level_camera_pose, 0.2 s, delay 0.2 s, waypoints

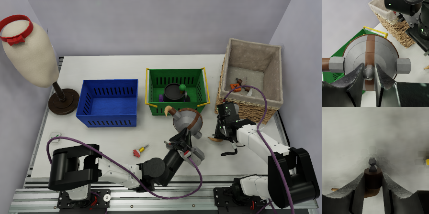R 268 909 422, 11 87 48, 98 -1 -20, 24. L 91 721 346, 59 -16 79, 73 53 -44, 15. Camera 941, 0 85 53, 100 0 0
R567727356511587548598499480024 L523680336559484579573553456015

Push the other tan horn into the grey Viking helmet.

R563718353490584553599512500000 L523680337558483580574552457000
